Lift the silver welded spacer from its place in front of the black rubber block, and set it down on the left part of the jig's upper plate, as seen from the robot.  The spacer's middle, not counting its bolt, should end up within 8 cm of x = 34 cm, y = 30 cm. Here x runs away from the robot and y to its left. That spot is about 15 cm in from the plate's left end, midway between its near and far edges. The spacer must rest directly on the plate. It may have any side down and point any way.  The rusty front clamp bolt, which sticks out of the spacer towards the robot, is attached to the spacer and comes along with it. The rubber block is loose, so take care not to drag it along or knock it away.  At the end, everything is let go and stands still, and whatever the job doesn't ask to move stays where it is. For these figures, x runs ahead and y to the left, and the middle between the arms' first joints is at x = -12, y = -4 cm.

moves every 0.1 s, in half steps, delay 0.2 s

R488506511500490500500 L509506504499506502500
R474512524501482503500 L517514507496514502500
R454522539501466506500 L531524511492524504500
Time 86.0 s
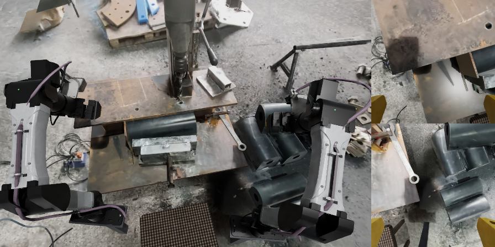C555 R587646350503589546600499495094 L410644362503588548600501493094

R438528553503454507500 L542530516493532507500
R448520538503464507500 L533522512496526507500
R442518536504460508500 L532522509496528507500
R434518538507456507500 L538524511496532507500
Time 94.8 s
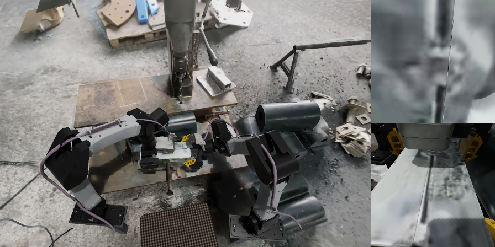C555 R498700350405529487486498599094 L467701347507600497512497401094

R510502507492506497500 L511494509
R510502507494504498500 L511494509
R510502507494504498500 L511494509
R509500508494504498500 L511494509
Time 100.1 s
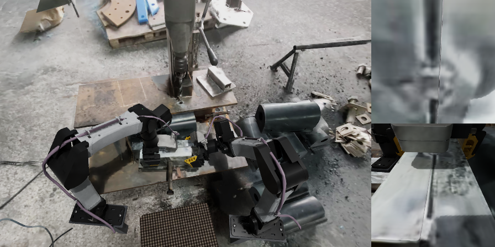C555 R500693348405530488489504599075 L470694346506600496508495400075

R508382506523484520490 L512344529553480490490
R502398504518486519490 L506360531548482489490
R501394503520488521490 L502356533549484487490
R499386502518490519490 L498348532550486486490
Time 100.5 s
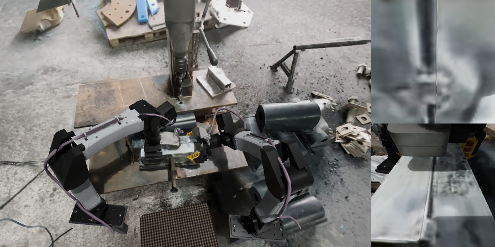C555 R502685349406530486484497599075 L472686346502600502511502401074

R497396498514492519490 L496358528546488485490
R494390498515496517490 L493354536547492483490
R494386498514500514490 L489348538547496483490
R494396498512498515490 L489358534544496481490
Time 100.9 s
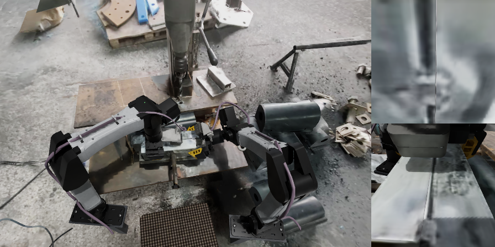C555 R503678350405529487484490598075 L473679347499600510511510401074

R489394505512504511490 L483356539544502481490
R483392508512508511490 L474354543542504480490
R483402503509506508490 L476364537539502481490
R474398509512510508490 L467360543539506481490
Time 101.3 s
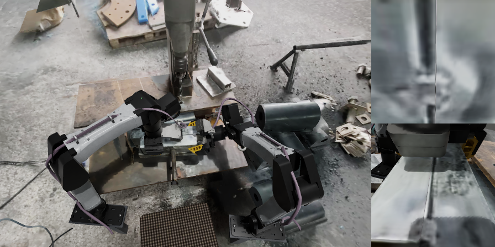C555 R503671351405529492487484598075 L473671349499599516508516402074

R466398515513512506490 L457362546539508481490
R450394524514514507490 L441358552539510481490
R461406519516512506490 L453370541539506481490
R455408520516512506490 L448372542539506481490
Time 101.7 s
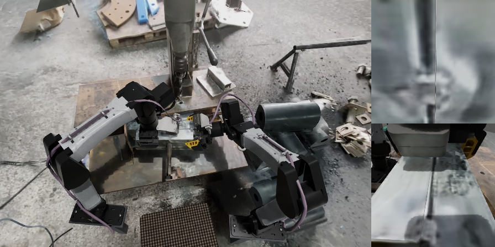C555 R500665353404529499493481598075 L470665353500598518502518402074

R445410525517512507490 L436376542539506481490
R427406533520514506490 L422372549541508482490
R442414529522510507490 L434378538540502483490
R437414530525508509490 L431378535543502483490
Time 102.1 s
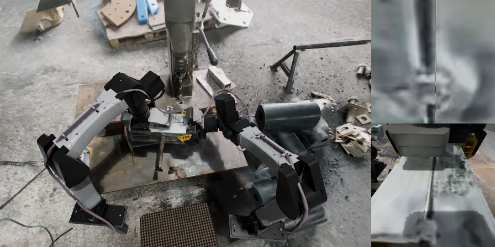C555 R493659357405531508501479598075 L464660360504598520494520402074

R428412532525510509490 L423378535543502483490
R414412539528512509490 L409378543543504483490
R436412532528508509490 L431378531544502484490
R437410533529510510490 L434376530546502482490
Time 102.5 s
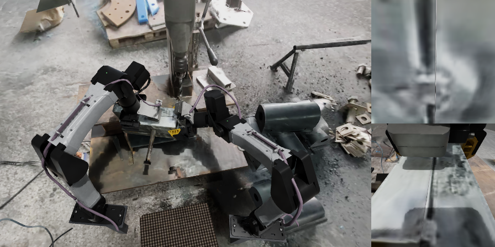C555 R484657362406532514507478597075 L455658366506598521488522403074

R432412534532512509490 L432380534546504482490
R418412544534514511490 L419380542546508482490
R415414549534516511490 L418382547548510482490
R418416551534518511490 L423384550548512482490
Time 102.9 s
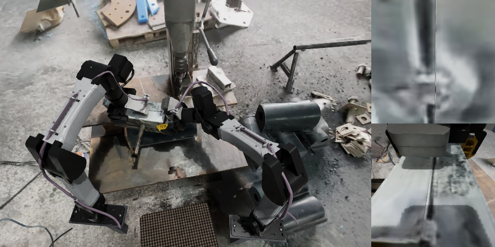C555 R474655366407532519512475596075 L444656372507597524483524404074

R421418553534520511490 L430388552547514481490
R425418555535520509490 L434390552546516482490
R425420558535520509490 L437390554548516482490
R426418557538520508490 L438390553548514482490
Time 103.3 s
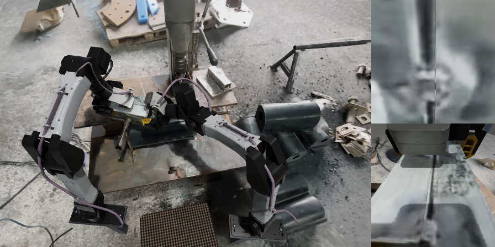C555 R462654372408531526517473595075 L433655379511596526479528406074

R433422554538518508490 L447392547548514482490
R441424549536518507490 L457396543548514482490
R451428544534516506490 L468400537547512481490
R459430540533516508490 L476404532546512482490
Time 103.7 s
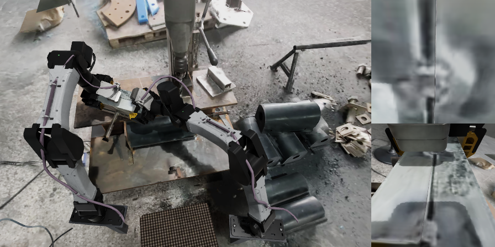C555 R449656380410530533524469592075 L421656389514595529473532409074

R469436532530514506490 L485412526540512483490
R476444529526514505490 L490420522536510486490
R483458522519510503490 L496440514525506488490
R487470516515508503490 L498456506517504489490
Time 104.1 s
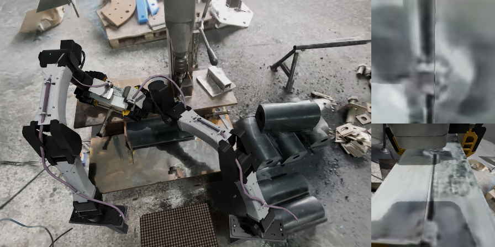C555 R442656385412528538527464589075 L413656394518592534470538412074

R489478512511508502490 L498464503514502490490
R488486511509506501490 L496474502508502491490
R489492509507506500490 L494484501506502492490
R487498508507506500490 L493490500503500492490
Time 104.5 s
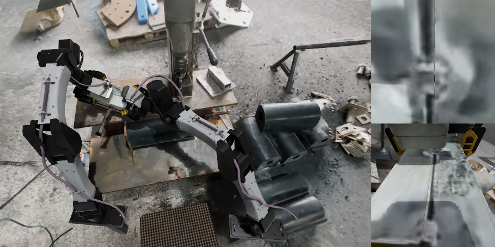C555 R441656385412528538527463589075 L413656395518592534470538413074

R487502508506506499490 L491494499502500494490
R487506508504504498490 L491500499499500494490
R486510507504504498490 L489506498496500495490
R487514506502504497490 L488512497494498494490
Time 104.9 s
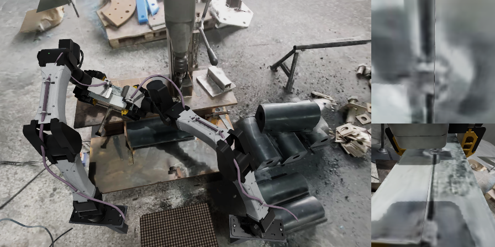C555 R441656385412528538527464589075 L413656395518592534470538413074

R487516506502504497490 L488514497493498496490
R487518506502504497490 L488514497493498496490
R487518506502504497490 L488514497493498496490
R487518506503504495490 L488514497493498496490
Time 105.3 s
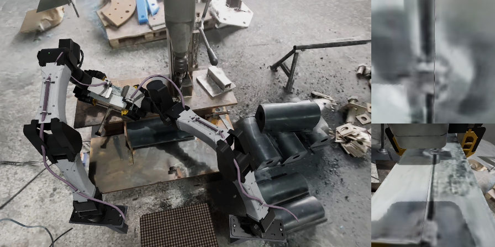C555 R441656385412528538528464589075 L413656395519592533469538413074

R487518506503504495490 L488514497496498495490
R487518506503504495490 L488514497496498495490
R487516506503504495490 L486516496493498496490
R487516506503504495490 L486516496493498496490
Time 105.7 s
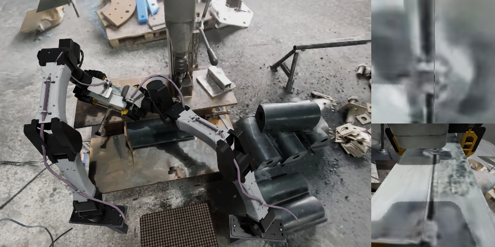C555 R441656386412528538528464589075 L413656396519592533469538413074

R487516506503504495490 L488514497496498495490
R487516506503504495490 L488514497495498497490
R487516506505504496490 L487516494493498496490
R488516504504504498490 L489514495493498496490
R489516505502504497490 L489514495495498497490
R489518505502504497490 L489514495495498497490
R489516505502504497490 L489514495493498496490
R489516505502504497490 L489514495493498496490
R489516505502504497490 L489514495495498497490
R489516505502504497490 L489514495495498497490
R494516501501502498490 L496512499497500498521
R501514498500500500490 L502510504500500500521
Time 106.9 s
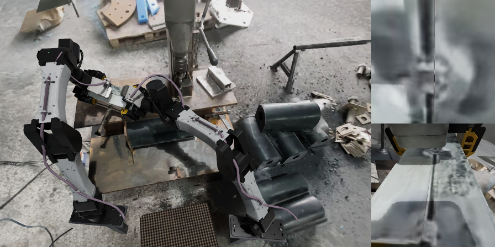C555 R440656386412528538527464589075 L412656396519592533469538413074

R501514498 L503506502500500500518
R501516498 L509510489492502497500
R501516498 L509494479494500494500
R501516498 L507476476498498492500
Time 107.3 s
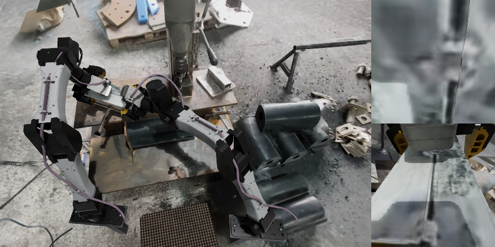C555 R440656386412528538527464589075 L411656398516591538470541414093

R503516502494500501490 L505460467508494488500
R504516505492500502490 L506444463516490487500
R506518513483500503490 L504432450527486484500
R508518520477500506490 L504420440534484482500
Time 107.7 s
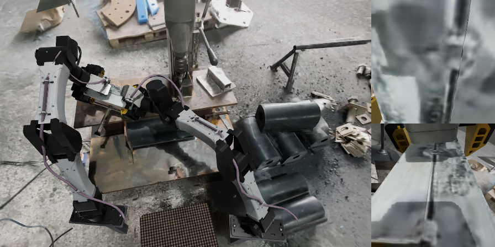C555 R440656386412528538528465589075 L410653398514591540473542414094

R511518524471498507490 L504434426534484482500
R511518527468498508490 L502462415529484481500
R511520527468498508490 L498494412519486482500
R511520524472498506490 L498512420511490483500
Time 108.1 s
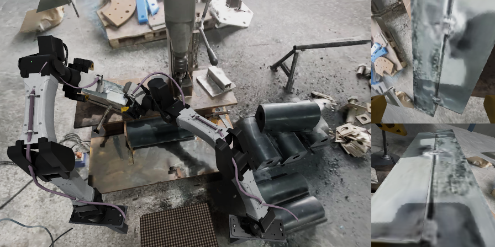C555 R441657388411528536530476592075 L407640393510577562483563424094

R509518518479498503490 L503518437506496484500
R509516518483498501490 L507520447502500487500
R509516516486498500490 L508520452502502487500
R507514512493498500490 L509518461499502490500
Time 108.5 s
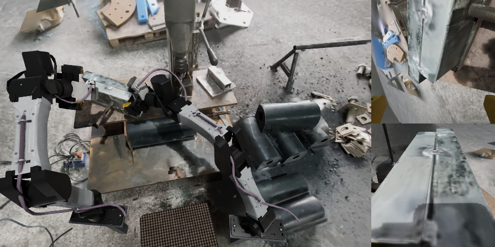C555 R442658392409528532531493595075 L405637383507569572492573432094

R506512509497498498490 L514510471498504492500
R504512508 L517506482497506491500
R504512508502496497490 L516504487494508491500
R506512509499496497490 L515500488496508492500
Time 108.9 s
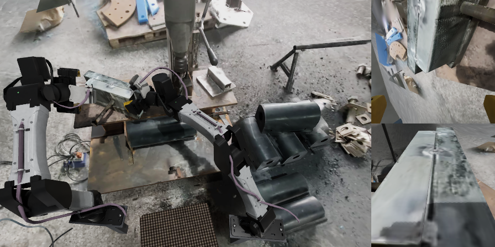C555 R442659393409528530532501595075 L404637380506566574494575434094

R505512511 L516496491496508492500
R506512509 L516504491494508491500
R508512510498498499490 L516510491491508492500
R508514510496498499490 L515514488491508492500
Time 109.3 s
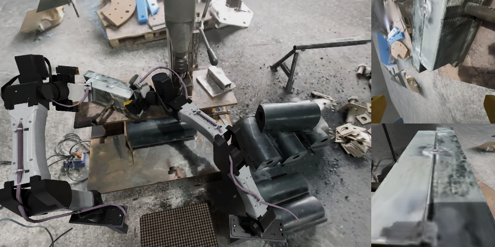C555 R442659393409529530532501595075 L404634381506565575494576435094

R508514510 L516516487494508491500
R508514510 L516516487494508491500
R508514510 L516516487494508491500
R508514510 L516516487493508493500
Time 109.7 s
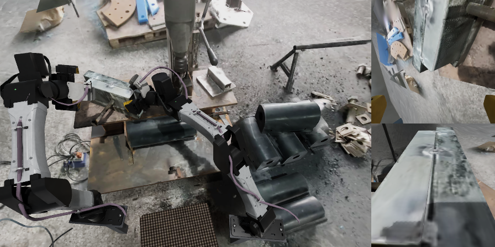C555 R442659393409529530532501595075 L404634381506566575494575434094

R507514507 L516516487493508493500
R503514502 L514516486493508493500
R503514502 L516516487493508493500
R503512502 L516516487493508493500
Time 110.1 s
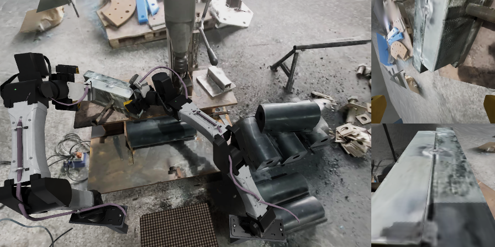C555 R442659393409528529531501595075 L404634381506566575494575434094

R503514502 L516516487493508493500
R503512502 L516516487493508493500
R503512502 L516516487493508493500
R503512502 L512512489496506492500
R503512499 L508510491498504496500
R503512499 L504508493
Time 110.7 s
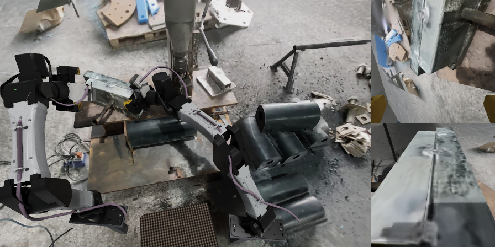C555 R442659394409528529531501595075 L405635380508567574495574433094

R503512499 L503510492
R503512499 L503510492
R503512499 L503510492
R503512499 L502510494
R503512499 L503510492
R503512499 L502506494
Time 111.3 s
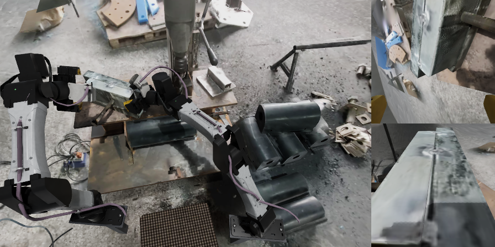C555 R442659394409528529531501595075 L405635380510567574495574433094

R503512499 L502504494
R503512499 L502504494
R503512499 L502504494
R503512499 L502504494
R503512499 L502504494
R503512499 L502502494
R503510499 L501500496
R503512499
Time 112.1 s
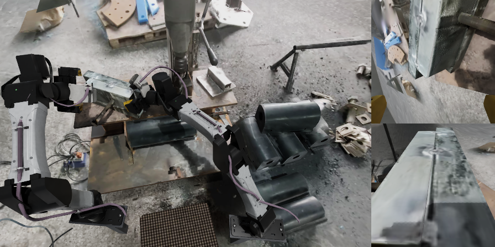C555 R442659394409528529531501595075 L406636380510568573495574432094

R502510501
R500510500
R500510500
R500510500
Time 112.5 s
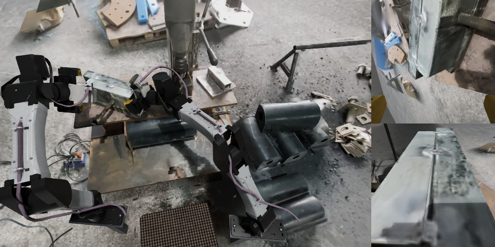C555 R442659394408528529530501595075 L406636380510568573495574433094

R500510500498500499520
R500508500500500500520
R503504499500500500517
R506486506506508499500
R514444507512512508500
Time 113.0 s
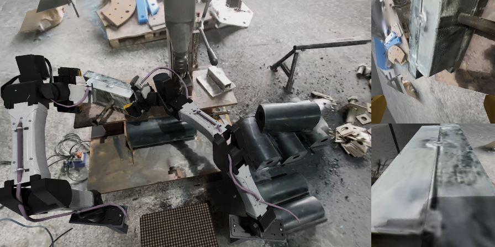C555 R442662392407529524526504596093 L406636379510567573495574433094

R521416509516516513500
R532386507515522517500
R540352505517528521500
R534356506519526518500
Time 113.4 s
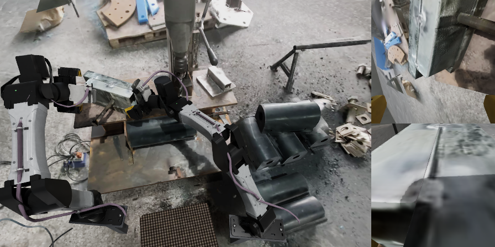C555 R443665392407528522525507597093 L406636379510568573495574433094

R535348504522532517500
R539348502522536517500
R540362483520544513500
R538370465519546511500
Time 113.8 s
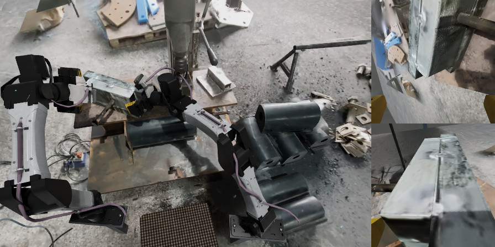C555 R446655391406523526528507596093 L406636379510568573495574433094

R533380462518544509500
R522390460518538509500
R518400459518530509500
R514400454517524511500
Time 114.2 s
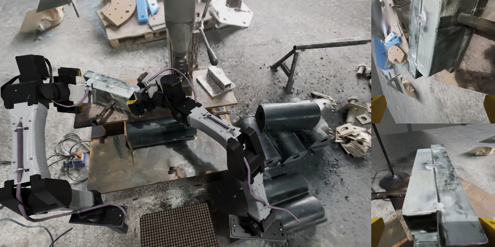C555 R451650388411522540542505591093 L406636379510568573495574433094

R511398452517518511500
R507398450517514511500
R507398450517512511500
R506398448516512513500
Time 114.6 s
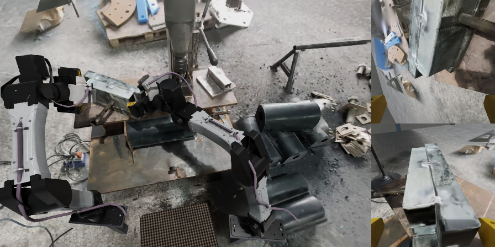C555 R452649386415523547549504587093 L406636379510568573495574433094

R504398447517510514500
R503398449517510514500
R502400453518508512500
R502400458516506513500
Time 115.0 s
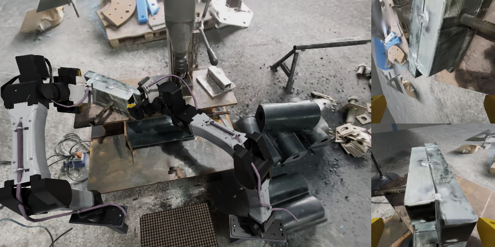C555 R453649383417523550552504585094 L406636379510568573495574433094

R501400460517504514500
R499400458518504512500
R499402461518504512500
R500402464518504512500
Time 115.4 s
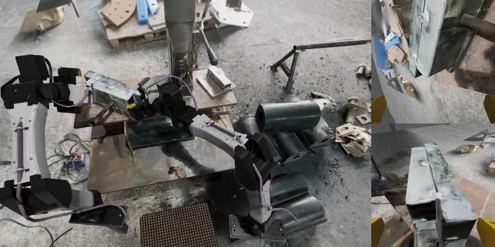C555 R453649382417523551553504585094 L406636379510568573495574433094

R504410472517506511500
R506414477517508511500
R507414478517508511500
R507414478517508511500
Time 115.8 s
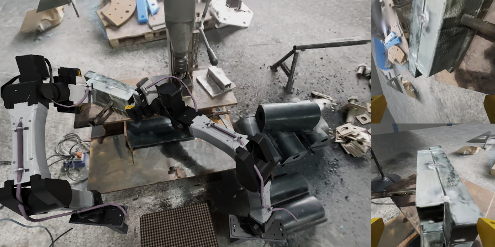C555 R452647380416522549551504586094 L406636379510568573495574433094

R507414478517508511500
R507414478517508511500
R507414478517508511500
R510422485513510509500
R516444501511512505500
R516470513508512503500
R511488519504512501500
